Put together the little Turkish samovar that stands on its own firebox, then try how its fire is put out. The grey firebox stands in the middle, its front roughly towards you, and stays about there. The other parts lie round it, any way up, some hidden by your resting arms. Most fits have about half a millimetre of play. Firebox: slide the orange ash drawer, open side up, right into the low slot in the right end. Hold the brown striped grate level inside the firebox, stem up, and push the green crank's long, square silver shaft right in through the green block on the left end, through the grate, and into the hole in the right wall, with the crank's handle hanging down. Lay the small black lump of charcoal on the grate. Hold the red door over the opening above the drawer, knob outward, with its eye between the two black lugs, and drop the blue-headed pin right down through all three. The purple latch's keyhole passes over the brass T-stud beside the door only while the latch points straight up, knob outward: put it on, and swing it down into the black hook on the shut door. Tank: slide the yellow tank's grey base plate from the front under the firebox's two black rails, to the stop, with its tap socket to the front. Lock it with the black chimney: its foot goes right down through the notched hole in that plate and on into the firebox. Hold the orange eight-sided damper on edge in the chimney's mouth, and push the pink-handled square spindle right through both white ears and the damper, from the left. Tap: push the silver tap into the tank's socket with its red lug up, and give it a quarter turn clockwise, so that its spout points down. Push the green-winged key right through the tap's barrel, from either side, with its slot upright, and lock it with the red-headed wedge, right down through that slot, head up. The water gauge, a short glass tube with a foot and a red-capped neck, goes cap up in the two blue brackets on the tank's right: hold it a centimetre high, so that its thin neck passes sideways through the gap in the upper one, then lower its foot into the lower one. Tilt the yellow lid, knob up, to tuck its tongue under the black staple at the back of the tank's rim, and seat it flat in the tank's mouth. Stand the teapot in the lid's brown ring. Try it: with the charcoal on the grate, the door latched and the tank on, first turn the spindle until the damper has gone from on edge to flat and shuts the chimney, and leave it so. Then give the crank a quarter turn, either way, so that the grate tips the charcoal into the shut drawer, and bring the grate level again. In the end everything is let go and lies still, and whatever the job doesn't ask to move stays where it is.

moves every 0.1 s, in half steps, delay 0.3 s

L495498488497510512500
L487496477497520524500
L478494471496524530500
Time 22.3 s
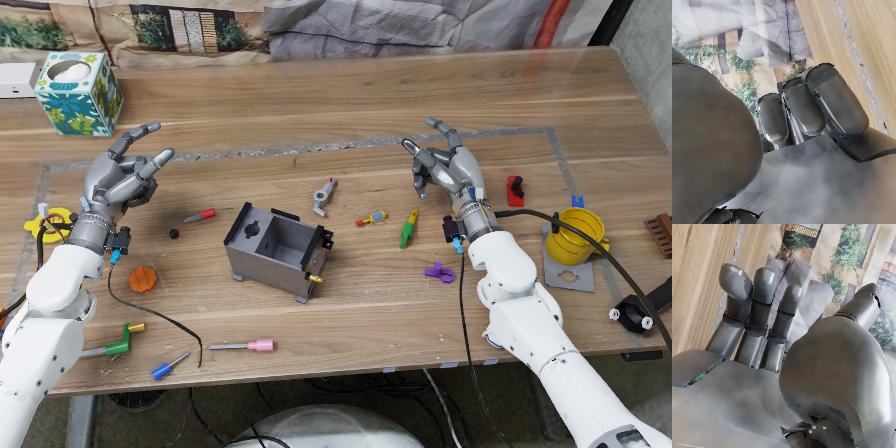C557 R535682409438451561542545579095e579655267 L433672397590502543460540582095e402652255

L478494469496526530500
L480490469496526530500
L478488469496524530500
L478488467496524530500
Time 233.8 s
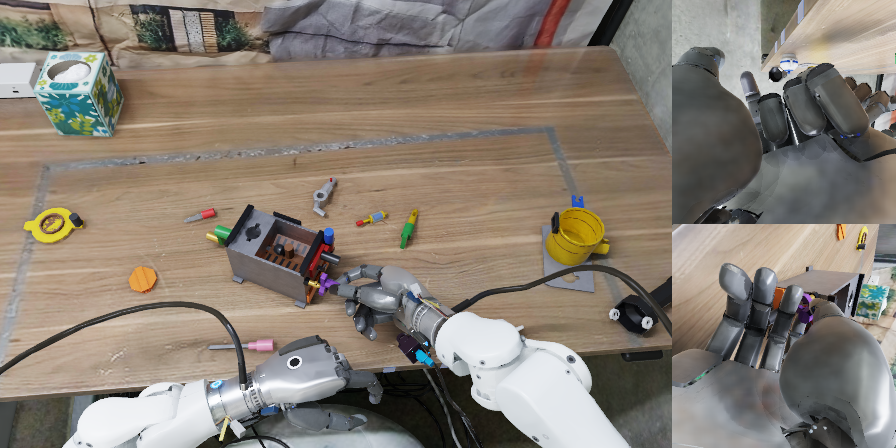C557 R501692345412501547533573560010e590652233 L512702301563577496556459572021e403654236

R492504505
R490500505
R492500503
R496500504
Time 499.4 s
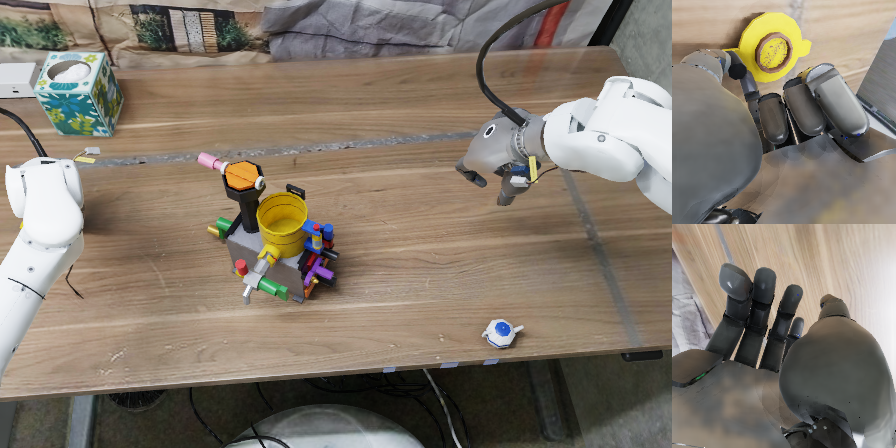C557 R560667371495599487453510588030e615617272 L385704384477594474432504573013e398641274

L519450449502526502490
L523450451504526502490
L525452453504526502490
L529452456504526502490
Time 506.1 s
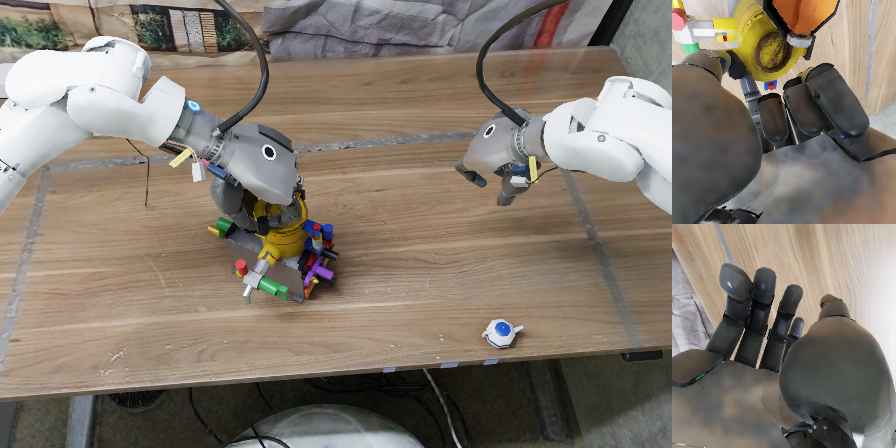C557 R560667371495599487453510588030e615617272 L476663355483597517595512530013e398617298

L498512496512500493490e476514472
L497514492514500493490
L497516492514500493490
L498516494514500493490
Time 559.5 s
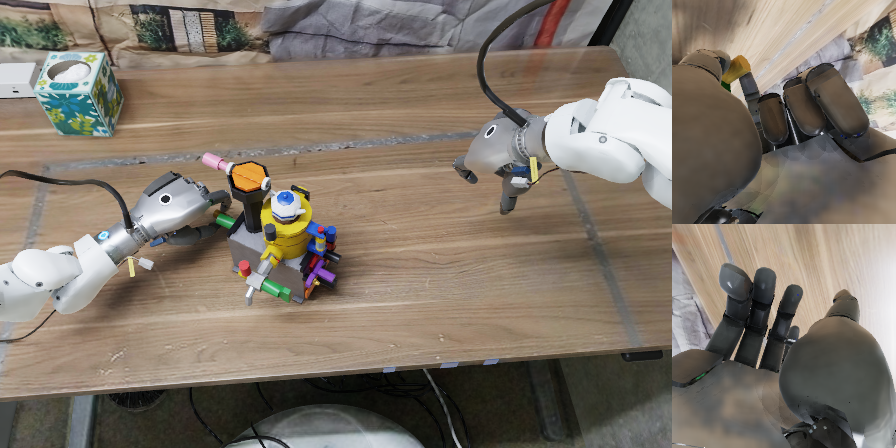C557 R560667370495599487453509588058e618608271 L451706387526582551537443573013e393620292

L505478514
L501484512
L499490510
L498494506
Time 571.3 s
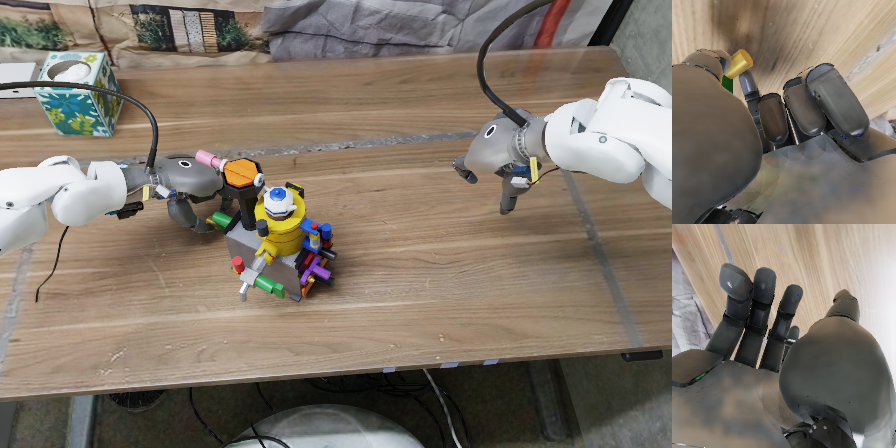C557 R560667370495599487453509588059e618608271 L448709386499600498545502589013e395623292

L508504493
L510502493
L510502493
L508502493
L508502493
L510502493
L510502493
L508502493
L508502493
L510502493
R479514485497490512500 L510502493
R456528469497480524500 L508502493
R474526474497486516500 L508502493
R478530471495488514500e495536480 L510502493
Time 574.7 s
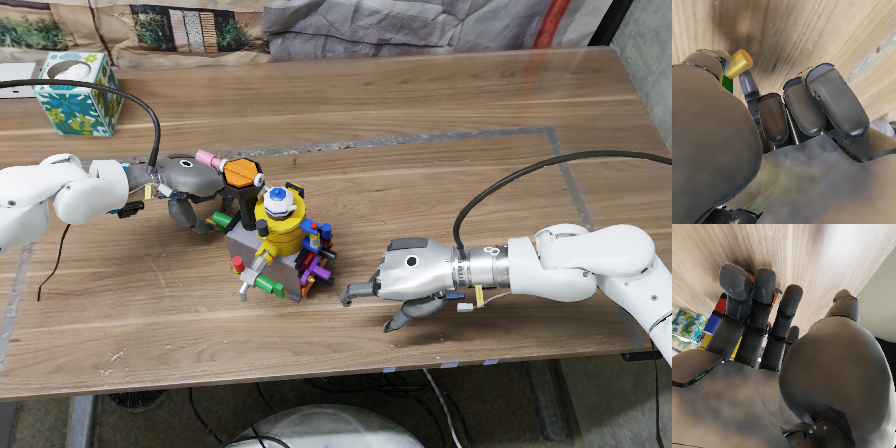C557 R512699335446573458418466545059e603638268 L448709386498600498545503589012e395623292

R473516484497490510500 L510502493
R477516487498492508500 L508502493
R475510488499492510500 L508502493
R477510487497492510500e488496525 L510502493
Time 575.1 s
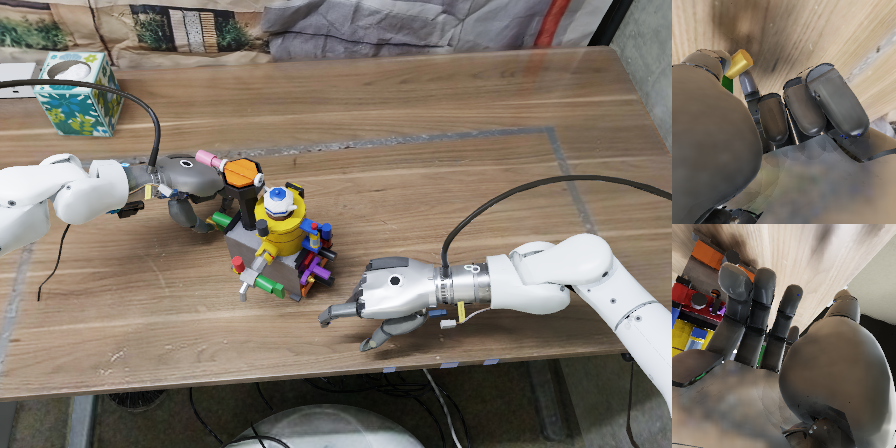C557 R505704330443566452418457538059e598641273 L448709386498600498545503589012e395623292

R481506491497494510500e492492526 L510502493
R490510493500494506500 L508502493
R492510494500494504500 L508502493
R486506495500496506500 L510502493
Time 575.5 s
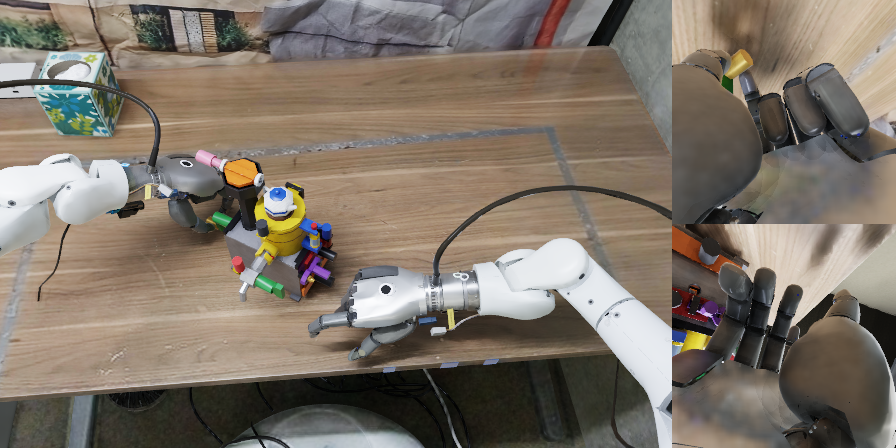C557 R500705327441561448420451534059e595641276 L448709386498600498545503589012e395623292

R484504495500496506500 L510502493
R488504495e493494518 L508502493
R492500499e499492514 L508502493
L510502493
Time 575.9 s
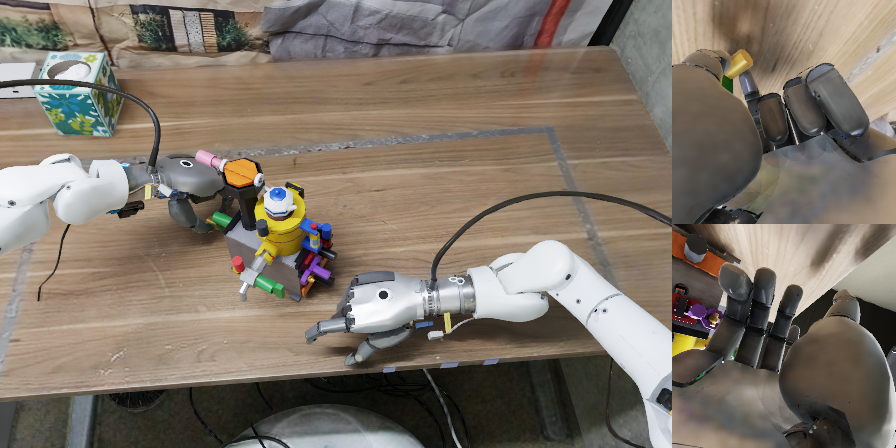C557 R499707326441560446420449532059e594641279 L448709386498600498545503589012e395623292

L510502493
L508502493
R500498504 L508502493
L510502493
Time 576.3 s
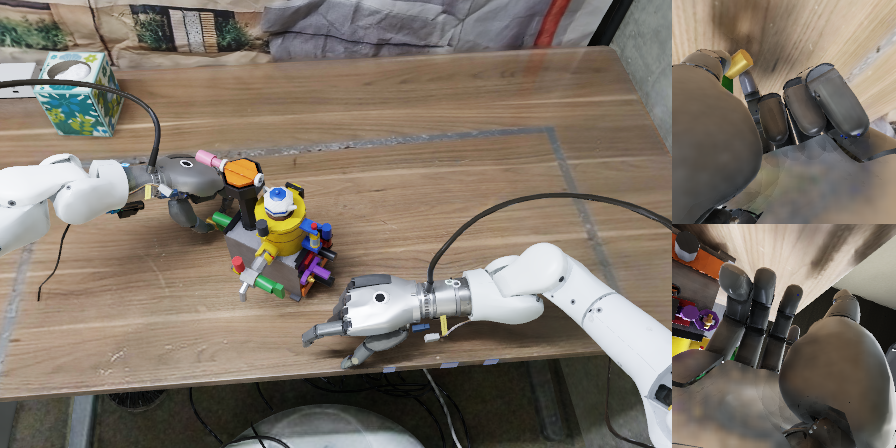C557 R498707325441559445420449532059e594641280 L448709386498600498545503589012e395623292

L510502493
L508502493
L508502493
L510502493
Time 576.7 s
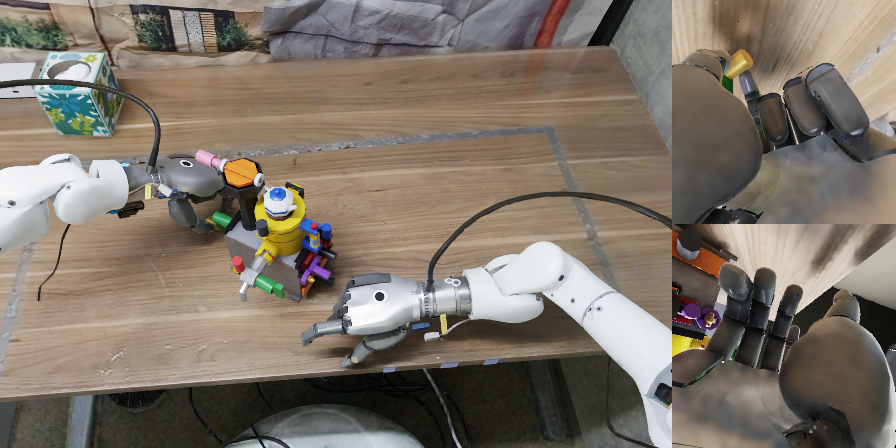C557 R498707326441559446420449531059e594640280 L448709386498600498545503589012e395623292

L510502493
L508502493
L508502493
L508502495
L506500496
L506500496
L504498498
L502496500500500500491
L502496500
L504496498
L506496498
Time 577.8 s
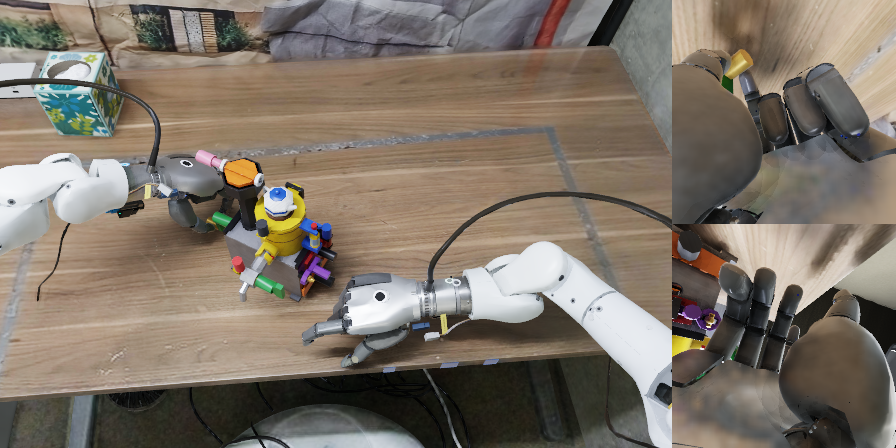C557 R498707326441559446420449531059e594640280 L448709386498600497546503589012e395623292

L508496497
L510498497
L512498495
L514498495
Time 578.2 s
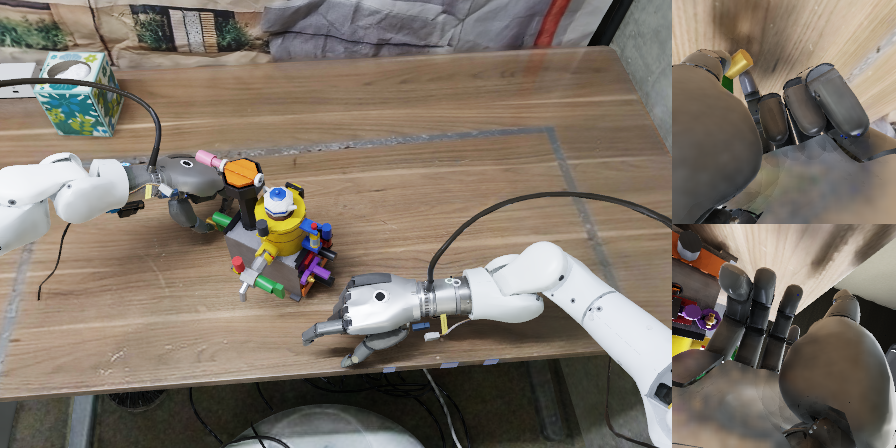C557 R498707326441559446420449531059e594640280 L448709386498600498545503589012e395623292

L516498493
L518498493
L518498493
L516498493
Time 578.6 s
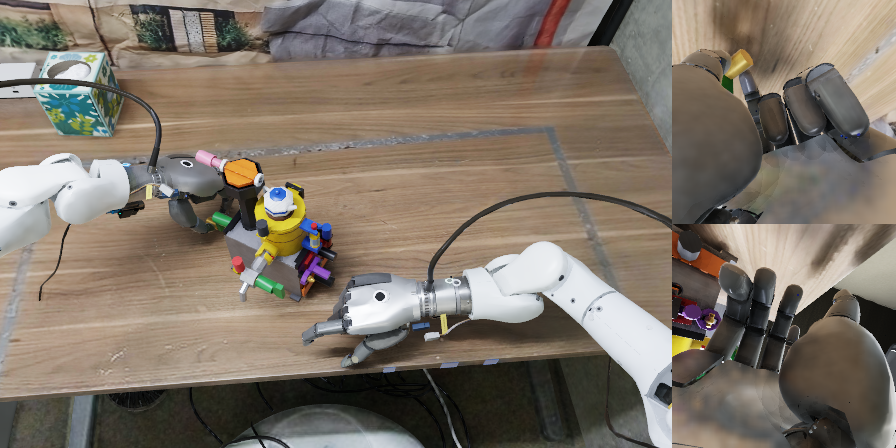C557 R498707326441559446420449531059e594640280 L448709386497600498545503589012e394623292

L516498493
L516498493
L516498493
L518498493
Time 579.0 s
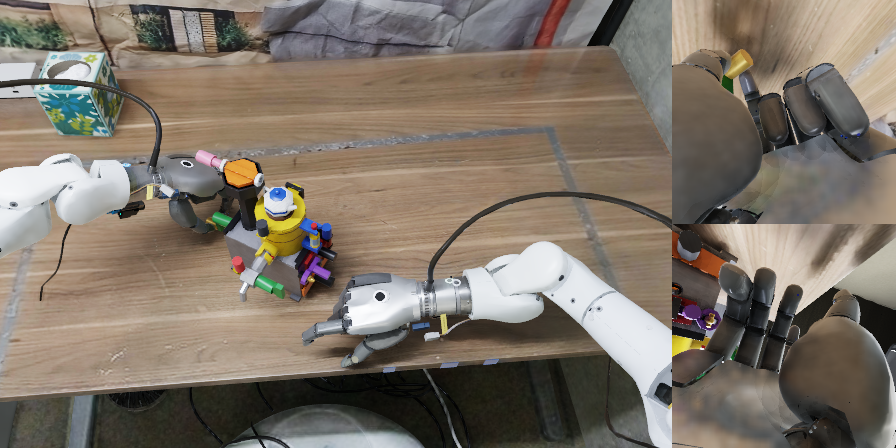C557 R498707326441559446420449531059e594640280 L448709385497600498544503590012e394623291

L516498493
L516498493
L516498493
L518498493
L518498493
L516498493
L516498493
L516498495500504498491
L516496495502504500491
L516496495
L514496497502504500491
L510496499502504502491
L508496499
L508494501502504502491
L506494500
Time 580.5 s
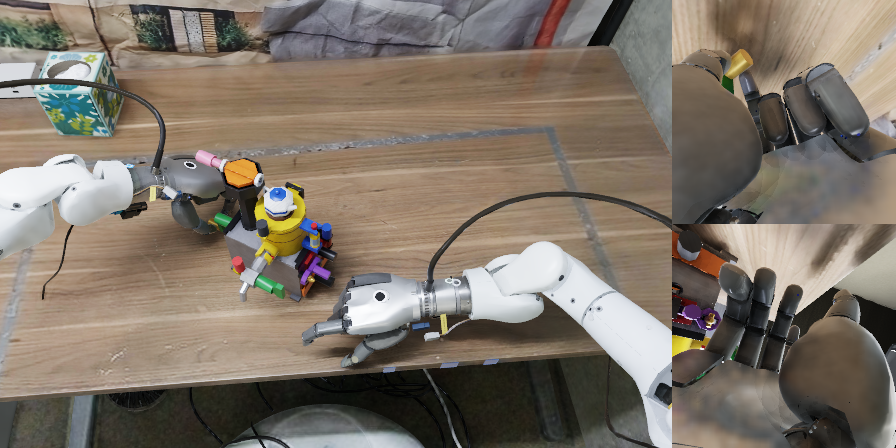C557 R498707326441559446420449531059e594640280 L449709385495600499546503589012e394623291

L506496500
L506496500
L504496500
L504496500
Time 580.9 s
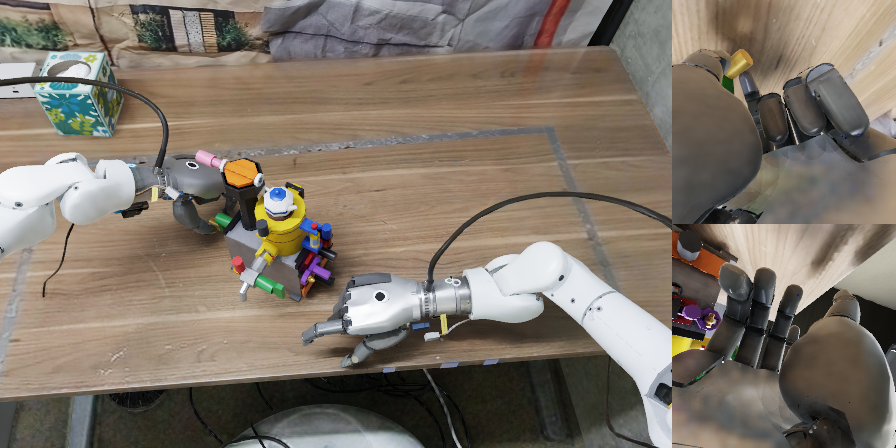C557 R498707326441559446420449531059e594640280 L449709385494600500547503588012e394622291

L504496502
L504496502
L504496502
L502498502
L502498502
L500498504
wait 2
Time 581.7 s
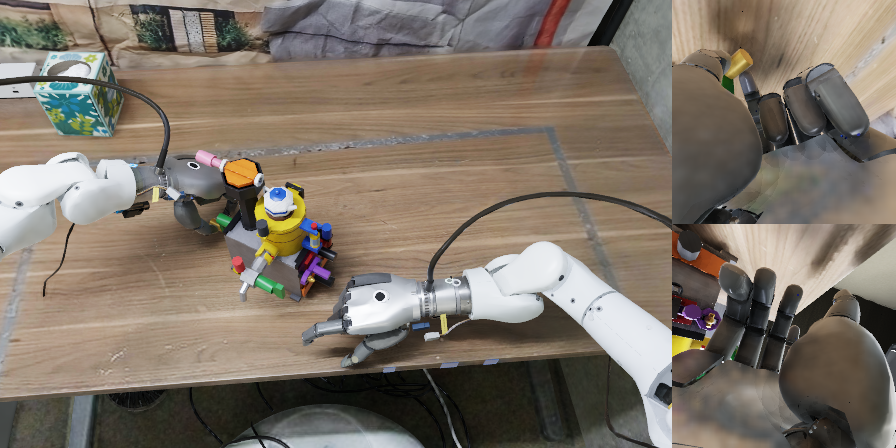C557 R498707326441559446420449531059e594640280 L449709385494600499548503588012e394622291

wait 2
L502498500
L506498498
L506498498
L504498498
L504498500
L504498500
L504498500
L504498500
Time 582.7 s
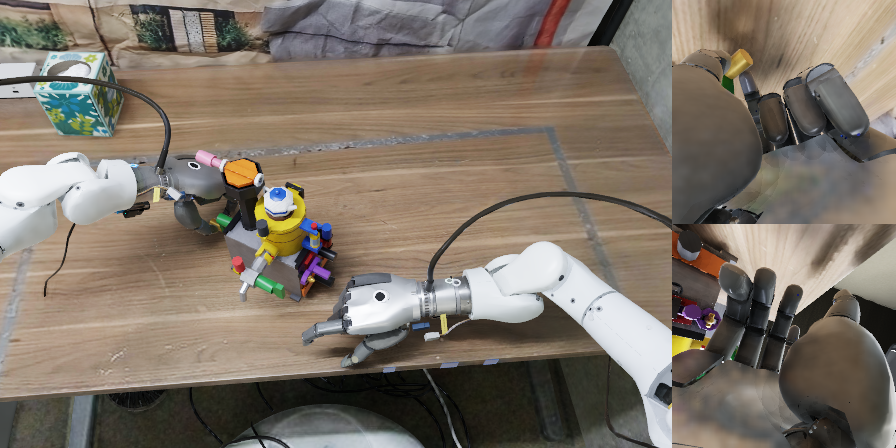C557 R498707326441559446420449531059e594640280 L449709385494600500547503588012e394622291

L504498498
L504498500
L504498500
L504498500
L504498500
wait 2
L504500500500502500530
L504500500500502500530
L502500500500500500520
L482504503
L482504501
L490504499
L494502500
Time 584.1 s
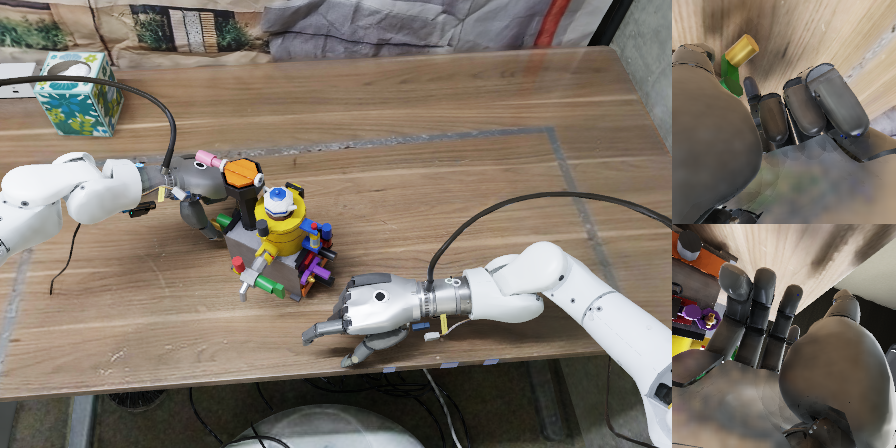C557 R498707326441559446420449531059e594640280 L451709384495600500548503588036e394623291

L496502500
L496502500
hold
hold
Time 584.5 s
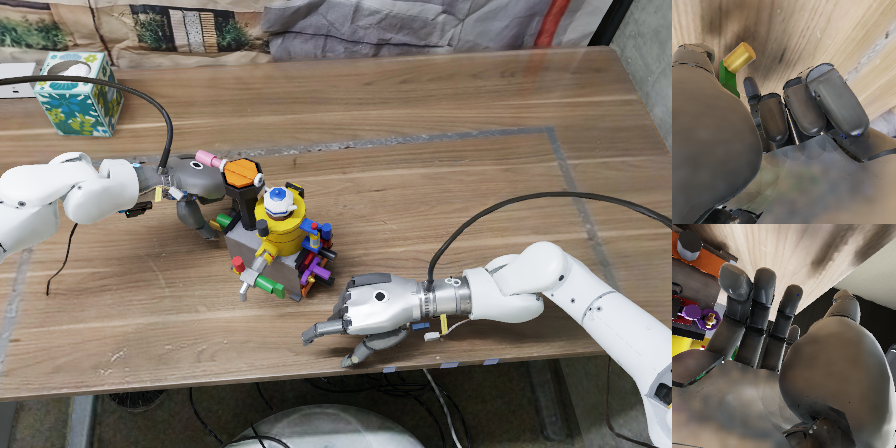C557 R498707326441559446420449531059e594640280 L450709384494600500548503588036e393622291

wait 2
L494478500
L490456499
L488436501502500500512
L490428501502500498512
L482414493496492498506
